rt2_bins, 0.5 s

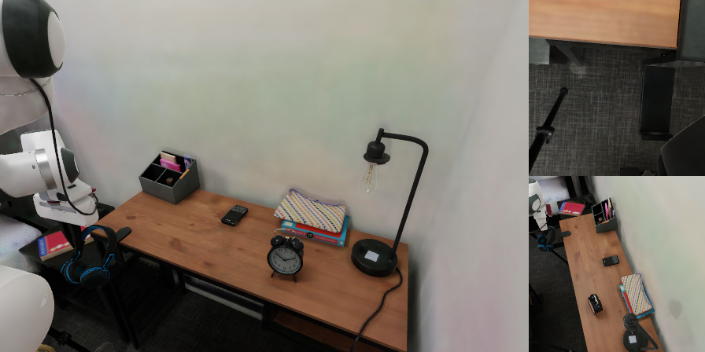R 340 347 47, -12 -8 -99, 3 -100 8, 7. Camera -27 -389 643, 80 32 -51, 37 -93 -1

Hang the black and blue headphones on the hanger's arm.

0 123 150 84 137 109 108 255
